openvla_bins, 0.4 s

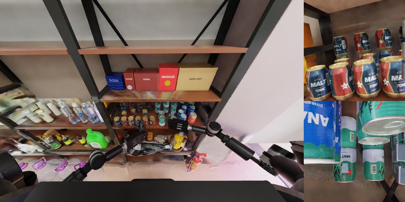R 230 186 841, 32 -36 88, 74 68 1, 70, tips -110 -57 137, -133 -141 136, -102 -154 138, -78 -173 130. L -174 260 723, -65 -34 68, 63 -74 23, 86, tips -110 52 140, -137 148 138, -114 170 136, -87 187 128. Base. Camera 720, -1 -81 -58

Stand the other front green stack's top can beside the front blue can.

130 128 127 126 127 128 178 128 131 129 126 125 130 121 120 127 122 120 128 128 128 128 128 128 128 190 128 128 128 128 128 128 128 128 128 128 128 128 128 128 128
